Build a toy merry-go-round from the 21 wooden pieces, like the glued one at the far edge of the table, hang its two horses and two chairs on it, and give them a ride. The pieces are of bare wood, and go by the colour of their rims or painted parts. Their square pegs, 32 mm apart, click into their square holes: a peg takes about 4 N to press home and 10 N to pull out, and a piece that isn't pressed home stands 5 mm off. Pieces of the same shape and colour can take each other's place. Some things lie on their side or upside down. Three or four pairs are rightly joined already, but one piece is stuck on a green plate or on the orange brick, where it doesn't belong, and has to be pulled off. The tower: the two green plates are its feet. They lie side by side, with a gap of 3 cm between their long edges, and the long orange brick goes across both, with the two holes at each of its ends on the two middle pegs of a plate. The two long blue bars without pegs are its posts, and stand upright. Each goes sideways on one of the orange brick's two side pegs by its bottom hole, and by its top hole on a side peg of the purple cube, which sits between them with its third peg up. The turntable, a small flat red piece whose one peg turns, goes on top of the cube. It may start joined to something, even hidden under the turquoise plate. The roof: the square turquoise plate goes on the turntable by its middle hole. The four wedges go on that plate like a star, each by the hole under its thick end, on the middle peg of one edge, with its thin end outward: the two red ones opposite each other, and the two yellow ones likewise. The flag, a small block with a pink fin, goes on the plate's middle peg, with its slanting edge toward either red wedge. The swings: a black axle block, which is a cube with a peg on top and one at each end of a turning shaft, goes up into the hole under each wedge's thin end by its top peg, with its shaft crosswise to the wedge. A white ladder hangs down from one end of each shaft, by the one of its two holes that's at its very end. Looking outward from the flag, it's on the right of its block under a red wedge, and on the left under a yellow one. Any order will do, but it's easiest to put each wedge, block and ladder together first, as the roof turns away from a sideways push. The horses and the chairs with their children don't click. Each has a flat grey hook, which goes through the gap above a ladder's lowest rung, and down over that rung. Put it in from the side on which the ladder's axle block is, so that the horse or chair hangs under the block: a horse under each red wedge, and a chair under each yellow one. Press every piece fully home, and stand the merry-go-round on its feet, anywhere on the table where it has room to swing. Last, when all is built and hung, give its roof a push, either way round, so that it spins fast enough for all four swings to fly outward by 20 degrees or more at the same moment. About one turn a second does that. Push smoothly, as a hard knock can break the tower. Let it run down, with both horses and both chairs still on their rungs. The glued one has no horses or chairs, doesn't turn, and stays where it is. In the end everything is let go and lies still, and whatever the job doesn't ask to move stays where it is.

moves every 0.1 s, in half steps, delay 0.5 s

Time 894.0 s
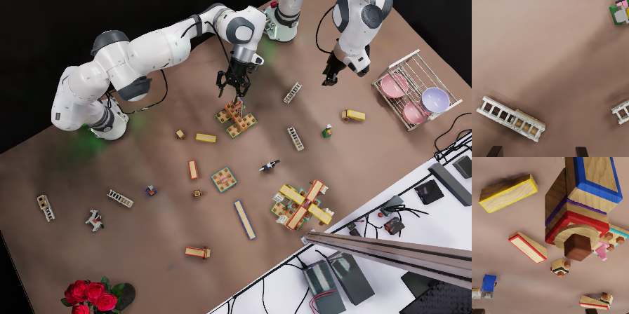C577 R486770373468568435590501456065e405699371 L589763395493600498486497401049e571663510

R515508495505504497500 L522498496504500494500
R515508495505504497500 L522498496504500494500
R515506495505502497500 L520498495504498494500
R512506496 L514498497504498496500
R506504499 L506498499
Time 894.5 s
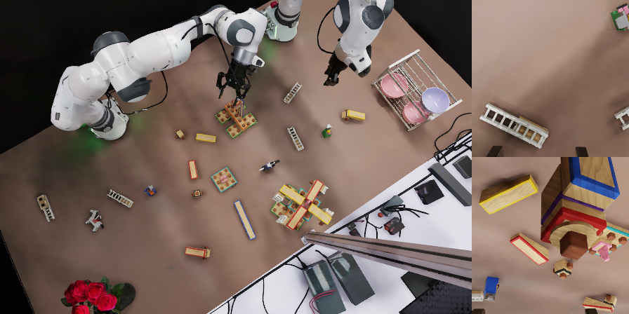C577 R486770372467569436589501455065e406699370 L591763395494600499484498401049e571663509

hold
L497498504
L496498504
L496498504
L496498504
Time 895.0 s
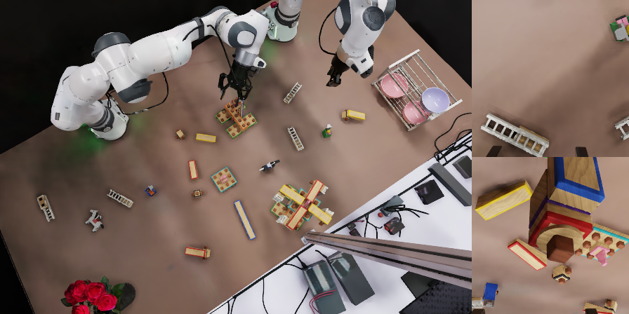C577 R488771371467571438589500453065e406699369 L594763394497600499484499401049e571663508

L496498502
L496498502
L496498502
L496498502
L496498502
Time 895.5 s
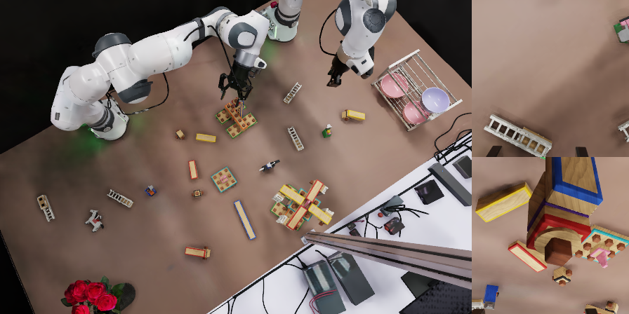C577 R488771371467571438588501453065e406700369 L594763394497600501484501401049e571663507

L496498502
L496498502
L496498502
L496498502
L496498502
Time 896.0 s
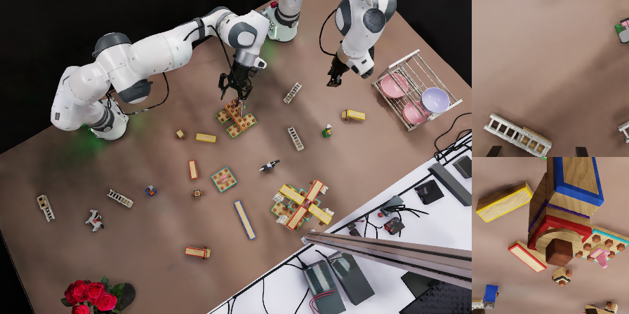C577 R488771372467571438589501454065e406700369 L594763395497600501485501401049e571663507

L496498502
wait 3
R498504483502508499500 L513508504499504498500
R496510469504516496500 L528512506500508496500
R494518452508524494500 L534514505500508496500
R494524443512532492500 L538512504498510496500
R493530436513536489500 L515516499498504501517
